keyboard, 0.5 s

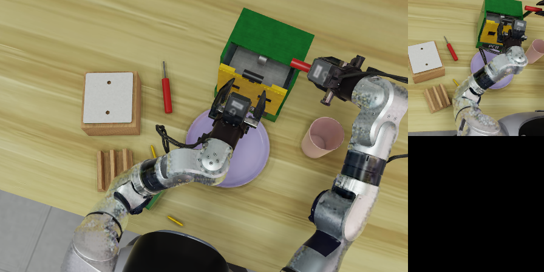R 211 720 323, -35 71 61, -35 51 -79, 27. L 81 740 291, 40 21 89, -91 0 41, 57. Camera 978, 0 97 26, 100 0 0

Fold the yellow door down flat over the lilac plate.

R> d14 r16 s35 i2 e1 j1 z7 L> d9 f6 w24
